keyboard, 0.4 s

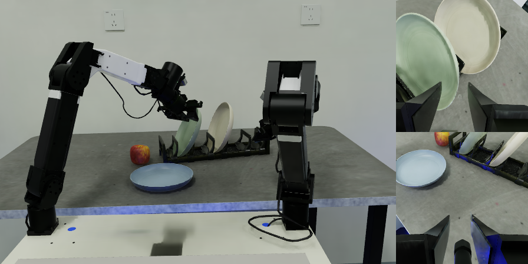R 167 310 1045, -58 62 53, 68 1 73, 25. L -29 301 1253, 48 66 58, 84 -15 -53, 35. Camera 467, -1 27 96, 100 3 0

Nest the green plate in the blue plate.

L> d11 f12 w10 x1
